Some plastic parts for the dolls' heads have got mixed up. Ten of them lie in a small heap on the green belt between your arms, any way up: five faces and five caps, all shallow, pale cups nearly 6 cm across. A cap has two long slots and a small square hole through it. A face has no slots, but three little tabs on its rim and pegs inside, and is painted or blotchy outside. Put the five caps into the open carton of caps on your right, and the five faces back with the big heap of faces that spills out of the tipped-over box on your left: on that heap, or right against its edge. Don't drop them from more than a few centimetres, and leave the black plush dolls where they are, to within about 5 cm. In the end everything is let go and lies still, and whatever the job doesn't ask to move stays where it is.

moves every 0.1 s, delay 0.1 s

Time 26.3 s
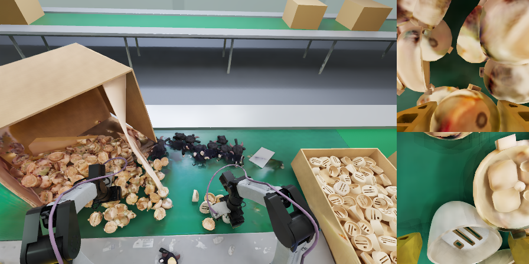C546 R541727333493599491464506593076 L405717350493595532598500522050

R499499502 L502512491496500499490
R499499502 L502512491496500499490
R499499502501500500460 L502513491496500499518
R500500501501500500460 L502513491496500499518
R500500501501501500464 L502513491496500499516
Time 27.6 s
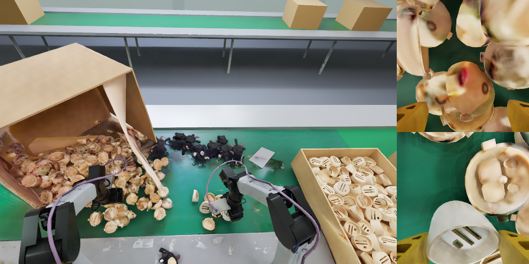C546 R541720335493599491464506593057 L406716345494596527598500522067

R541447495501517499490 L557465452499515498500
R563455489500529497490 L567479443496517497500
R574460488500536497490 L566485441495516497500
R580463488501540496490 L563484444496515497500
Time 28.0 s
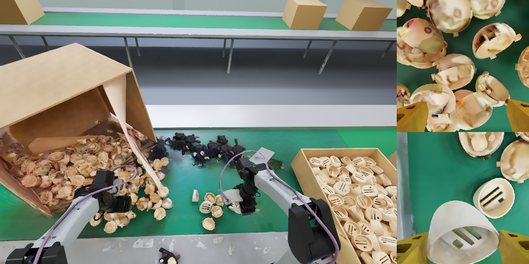C546 R554705336490599496483502599057 L423705332500596528600499505067

R581465487502542496490 L562483447497514498500
R579466487502541496490 L564485453497513498500
R579464490502541496490 L566488458497512499500
R579463492503541495490 L568491469497510499500
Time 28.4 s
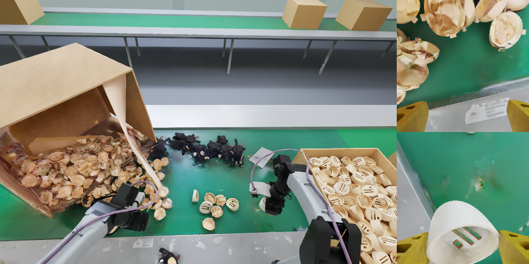C546 R581695334492600502529500596057 L447702316509597524598496481067

R578464491503541495490 L570490480498508499500
R578469490502541496490 L573488497500507498500
R578474490501542497490 L577486507502508496500
R579481492500542498490 L573486516499495495500
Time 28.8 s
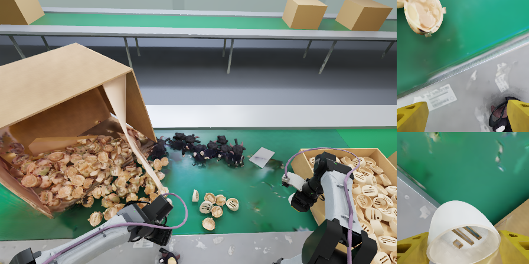C546 R608683333499599510568493573057 L470703308510598515593496465067

R579484492501542498490 L570486520496483495500
R581488493501543498490 L566486523492470495505
R582491494502544498490 L562487521488464496505
R582495495502543497490 L557487519485460496505
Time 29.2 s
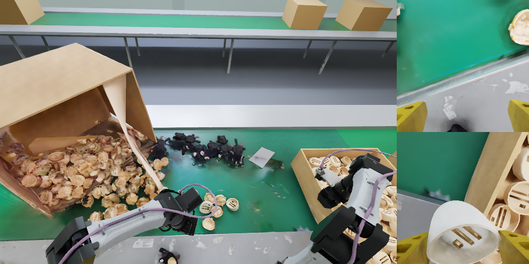C546 R635678332505599512593491536057 L492702316511599512597492478071

R580498495502543497490 L555488517483459497500
R567499495501537498490 L546489511483463498500
R555499495501532498490 L538490507484467500500
R530499495500521499490 L518492498488478501500
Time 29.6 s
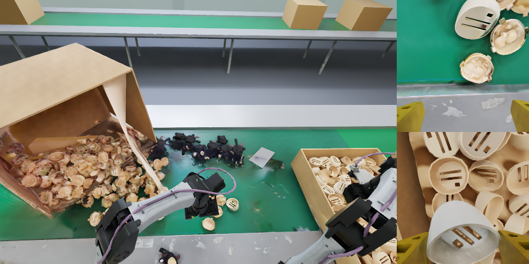C546 R661678332512599512599488496057 L512701326513599504598487516074

R512499495499513500490 L505492492491486502500
R502499496499507500490 L496492488494493502500
R502499497499504499490 L497491491496496502500
R504499499499503498490 L499491494
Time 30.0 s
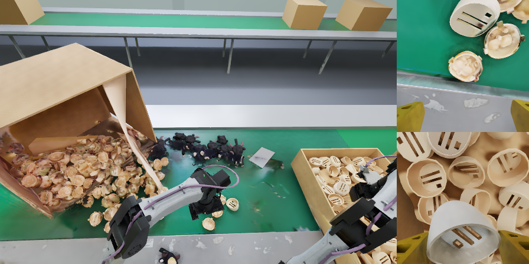C546 R665678331512599510598489484057 L515701326511599498594490532074

R504499499499503498490 L501491496
R504499499 L501493496
R504499500 L500496496
R503499501 L501498497
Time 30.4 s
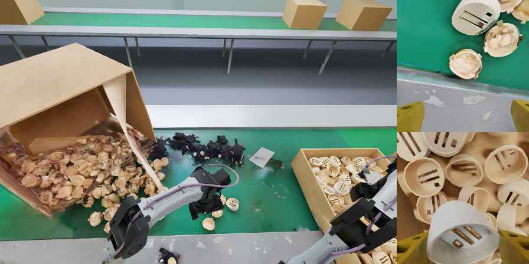C546 R665678330513599508598488481057 L514699326511599497594491534074

R502500501 L501498498
L501498500
hold
hold
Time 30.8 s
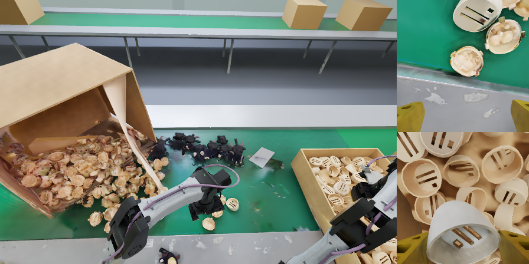C546 R666678331514599508597488481057 L515699325511599496594491533074

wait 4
R501510501 L505510498503503503500
R501520501 L509521495505506507500
R501532501 L511534493507507511500
R502533502 L511544494507507513500
R505521504504499496490 L504546501506504510500
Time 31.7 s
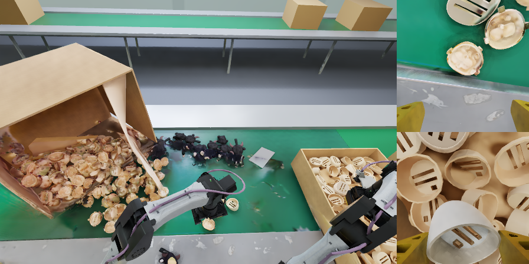C546 R665688330509599505598492481057 L518704321505600498596496528074

R507509505505499494490 L499543507505502506500
R508499506506499493490 L496539509504500503500
R505496505505499494490 L494541509503499503500
R503494503504499495490 L494542508503499503500
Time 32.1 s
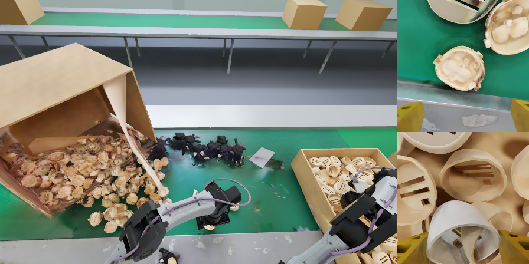C546 R666696330510599505598491481057 L520715320501600501597499524074

R502494502503499496490 L494541508502499503500
R501494502503499497490 L493530507502499503500
R501494501502499497490 L494520507
R500495501502499498490 L492513506502499502500
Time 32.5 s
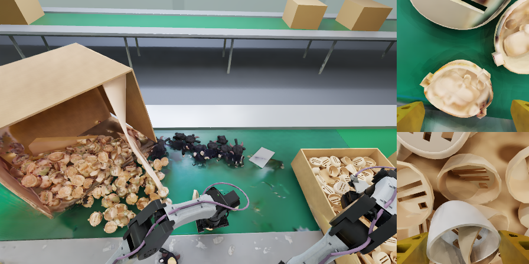C546 R666696331512599507598489481057 L520723321501600502597499524074

R499495500 L491511505501499503500
R499495500 L489511504501499504500
R499495500 L490510504501499504500
R499495500 L490510503501500504500
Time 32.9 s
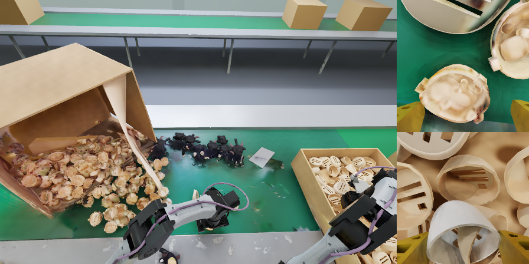C546 R667696331513599508597488481057 L520724322501600503597498524074

R499495500 L493508502
R499495500 L496505500
R499496500 L499502500
R499497500
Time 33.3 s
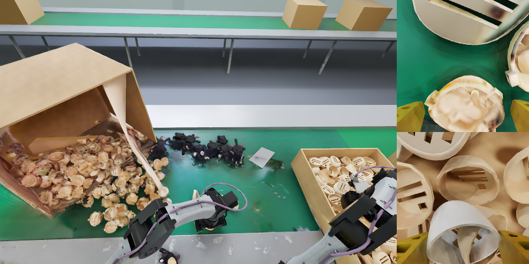C546 R667696331514599508598488481057 L518726323498600504597501525074

R499498500
hold
hold
hold
R500500500500500500518 L500500499499500500460
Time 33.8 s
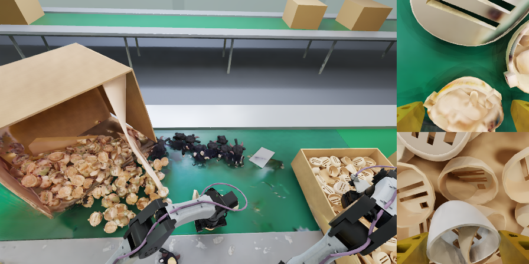C546 R666695331514599509598488482057 L518726323499600504597500524074

R500500500500500500518 L501500499499500500460
R500500500500500500516 L500500499499500500467
L501500499499500499472
L501499499499500500472
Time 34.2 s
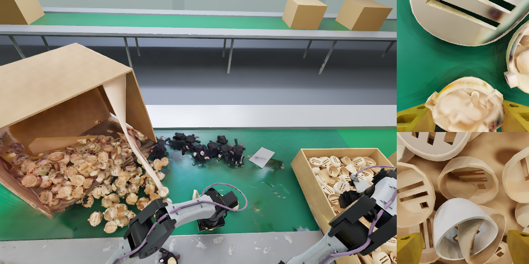C546 R666695331514599509598488482074 L518726323498600504597501524051

L501499500499500500472
R496486500 L501486499
R493472499 L501474498
R475460501499497499500 L500458497
R459454503499494498500 L499446496
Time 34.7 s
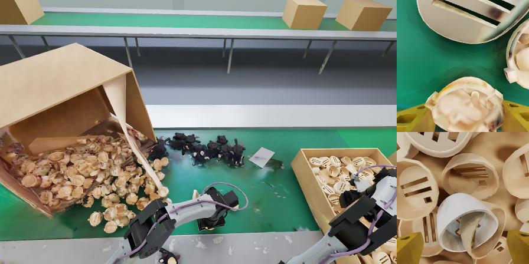C546 R666692331513599509598488482074 L518724323497600503597502524051

R434467504498488498500 L484442490503508497490
R418486505496485499500 L470439485506516494490
R412504503493483500500 L449445479510527493490
R418509505493484498500 L440455480513534491490
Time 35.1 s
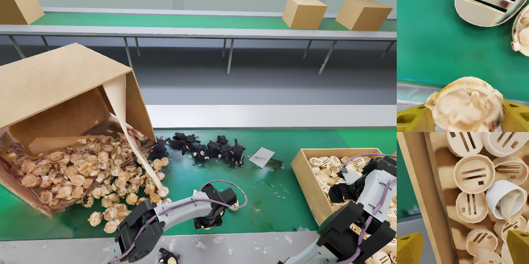C546 R644680332515598511599486496074 L511713318497600503599503516051

R423511506495485496500 L435467485516539490490
R425511507496486495500 L437473491517542489490
R426512507497486494500 L439477498516536491490
R427514508498487494500 L439479502515530494490
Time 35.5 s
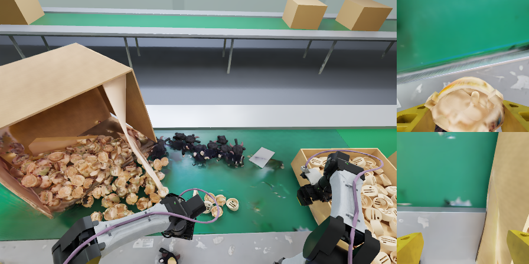C546 R614682333513599509597486520074 L485704309504599510598498482051

R427517507497488494500 L436484506512522498490
R428518507497489494500 L430489507509517502490
R428519507498490494500 L427493511507513505490
R427519507498490494500 L425496512505512507490
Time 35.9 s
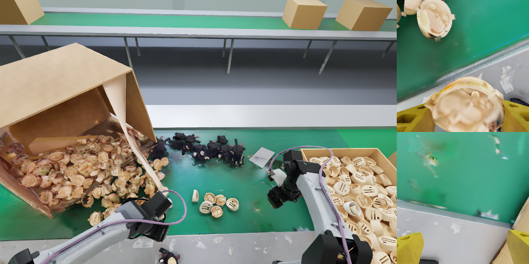C546 R587686334514599509589483542074 L462700310507598518594499466051

R427519507499491494505 L426499517504513508490
R426520509498491494505 L428500522504514508490
R425523510497491494500 L431501528505515507490
R424520513499490494500 L434502533505516507490
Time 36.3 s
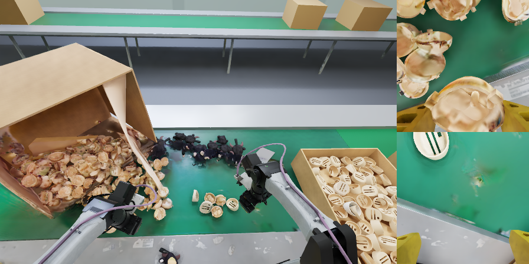C546 R560691334516598509578482560078 L435701316498598518594508466051

R422517514501490494500 L436502539506517507490
R421517514501489495500 L436499546508517507490
R422518513500489494500 L436492552512516508490
R425520511499488494500 L435490555513515508490
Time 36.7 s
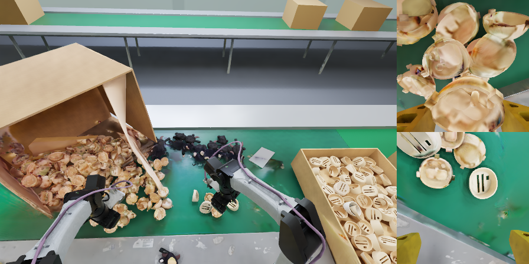C546 R533695337516598510565481573078 L411705322493599513591512459051

R439518508499490494500 L446490548513514508490
R453517504498492493500 L455490542512512507490
R477513502498497493500 L475489531511510505490
R493510501499500493500 L489487524510507503490
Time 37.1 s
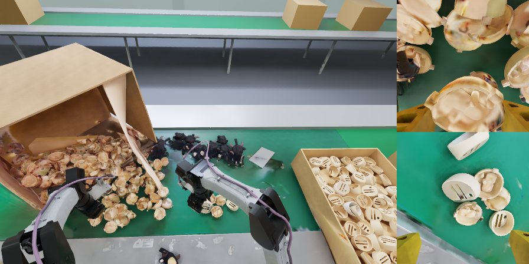C546 R511699339515598512555481582078 L393706332489598518586519453051

R504510499499501493500 L497487518509505502490
R505509500499502494500 L500487516508503501490
R504509501500501495500 L500487515508502501490
R503509502500501495500 L500487515508502501490
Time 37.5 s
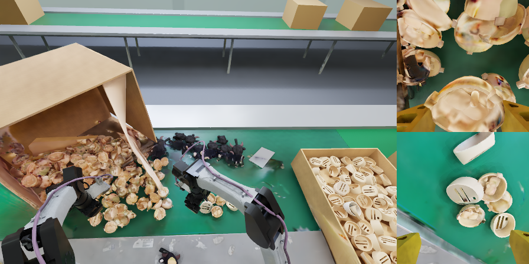C546 R510699339517598511554481582078 L392706334488597519584520450051

R502509502500501496500 L499489513507501500490
R501507501500501497500 L500491509506501500490
R500503500 L500493505504500500490
L501495502
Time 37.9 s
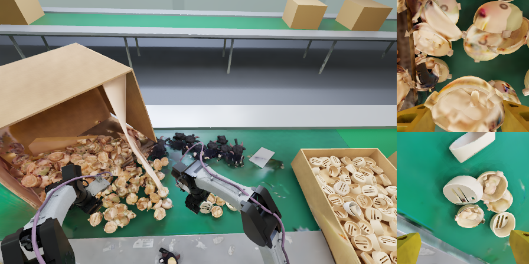C546 R511702339521597511554479581078 L391704337488596524583523450051

L500496500
hold
hold
hold
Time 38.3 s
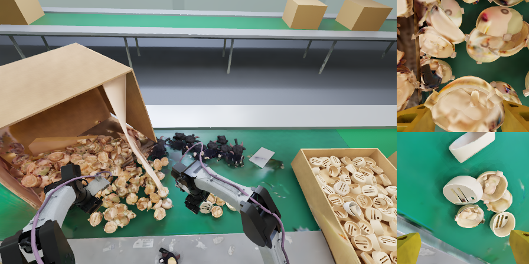C546 R511702339521597511554479581078 L391703337488596526583524450051

hold
R501508500498488495500 L500515501
R502518500496476491500 L499530502
R504528501494467488500 L499543502
R506536501493464486500 L500553499497500499490
R510541503494473489500 L500547499497500499490
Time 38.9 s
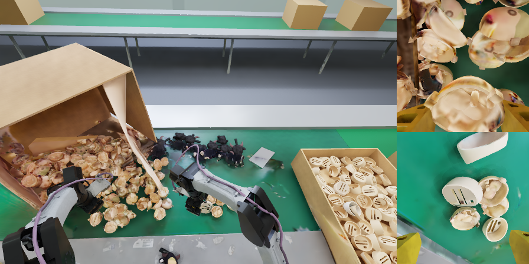C546 R511705339525596513537478590078 L391709338487595528583525450051

R511542506497482494500 L498536501
R512542508499490497500 L498522502
R511542510500494499500 L500516500
R509535511500497500500 L502514496
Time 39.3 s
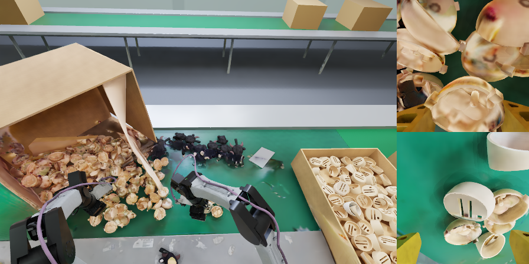C546 R514716338530594514518480596078 L390716340487595528583526450051

R507528510 L503515493496500499490
R505521508 L503516492496500499490
R505518505 L503516491495500499490
R506515503 L503514491496500499490
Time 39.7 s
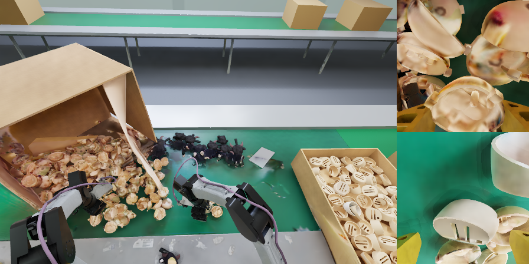C546 R515723341529594515518479596078 L390717340487595529583527451051

R507512502 L501508494497500499490
R507510501 L501505496
R507509501 L501505496
R508509500 L502505496
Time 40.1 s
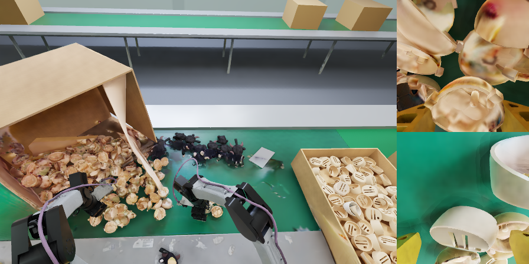C546 R515724341529595516517479596078 L390719339487595528583525450051

R508509500 L501505496
R507508499 L501505496
R504505500 L501505496
L502505497
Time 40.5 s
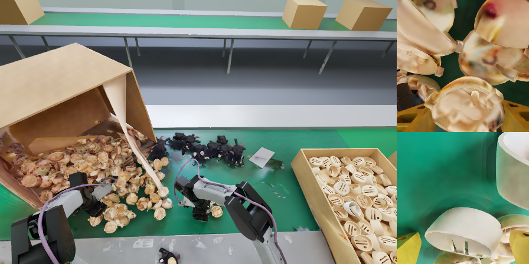C546 R517726341530594514517480596078 L390719339487595528583525450051

L502505497
L501505496
L501505496
L501505496
R500500500500500500460 L501505496498500500518
